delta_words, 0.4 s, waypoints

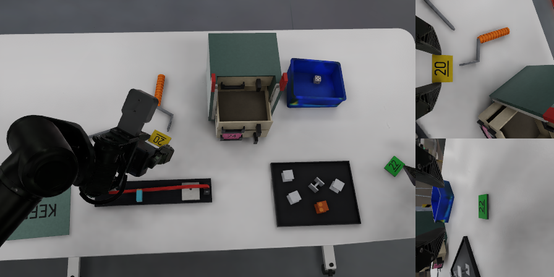R 484 779 286, -57 60 56, -70 1 -72, 61. L -85 794 316, 26 83 49, 88 0 -47, 43. Camera 858, 3 92 38, 100 -4 0

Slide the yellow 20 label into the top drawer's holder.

R left 2 down 4 away 2 tipnear 8 tipright 8 open 1 L left 4 up 8 away 1 tipaway 2 cw 8 tipleft 8 close 11
